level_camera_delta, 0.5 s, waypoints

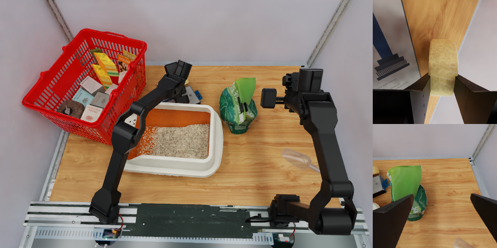R 320 674 506, 3 67 75, 100 0 -4, 86. L -58 871 731, -2 70 71, -27 -69 67, 24. Camera 945, -2 86 51, 100 2 0

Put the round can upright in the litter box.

R500500500500500500500 L500476500501501500493
